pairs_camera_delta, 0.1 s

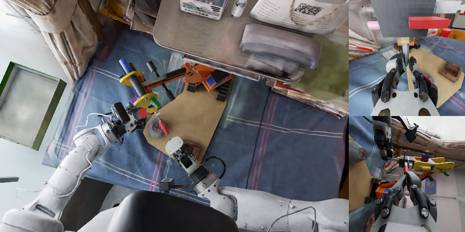R -9 77 985, -64 -76 13, -16 -3 -99, 0. L -77 -28 1099, 85 -52 3, 52 84 -15, 13. Camera 1192, 0 -16 -99

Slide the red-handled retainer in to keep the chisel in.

R: position x=+0 y=+0 z=+0 rotation rx=+0.0 ry=+0.0 rz=+0.0 | L: position x=+0 y=-1 z=-12 rotation rx=+0.0 ry=-0.1 rz=+0.1 grip=-13
